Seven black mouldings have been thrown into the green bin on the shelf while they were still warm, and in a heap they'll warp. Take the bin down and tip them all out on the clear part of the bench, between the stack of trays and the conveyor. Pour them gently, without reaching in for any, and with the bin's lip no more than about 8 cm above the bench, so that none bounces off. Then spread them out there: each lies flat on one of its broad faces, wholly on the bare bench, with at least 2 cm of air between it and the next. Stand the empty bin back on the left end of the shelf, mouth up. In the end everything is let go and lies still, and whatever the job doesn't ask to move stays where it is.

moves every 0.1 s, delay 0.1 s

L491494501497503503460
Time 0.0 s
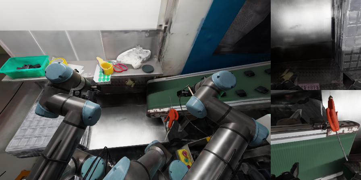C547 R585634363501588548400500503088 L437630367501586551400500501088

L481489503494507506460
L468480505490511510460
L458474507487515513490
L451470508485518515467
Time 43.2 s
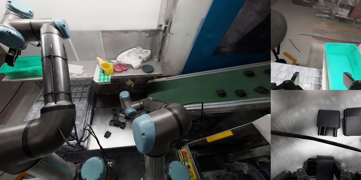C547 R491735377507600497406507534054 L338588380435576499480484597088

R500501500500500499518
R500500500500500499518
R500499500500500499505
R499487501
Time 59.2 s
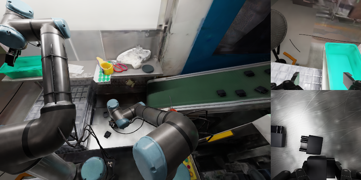C547 R469726354500600502471502404055 L338588380435576499480484597088

R509474459
R506483472
R504490484
R502495491
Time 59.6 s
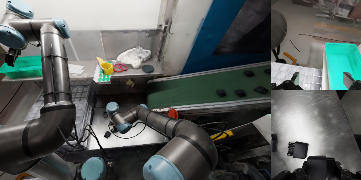C547 R471719343500600502471502404055 L338588380435576499480484597088

R501497495
R501499497
hold
hold
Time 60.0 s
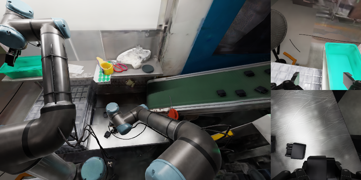C547 R471718342501600502471502404055 L338588380435576499480484597088

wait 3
R500505498
R501509496
R501514494
R501517492
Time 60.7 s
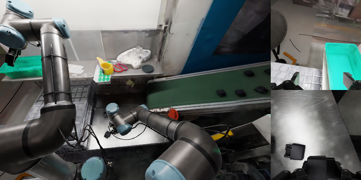C547 R471719341501600501471502404055 L338588380435576499480484597088

R501519491
R502520491
R502520491
R502520490
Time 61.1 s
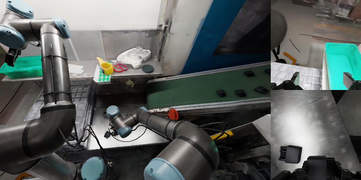C547 R472724339501600501471502404055 L338588380435576499480484597088

R502520490
R502520490
R502521491
R501521492
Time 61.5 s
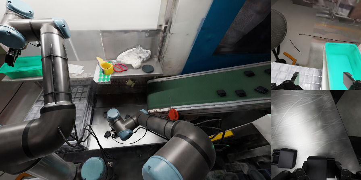C547 R472728337501600501471502404055 L338588380435576499480484597088

R501522494
R501522495
R500518497
R500514498
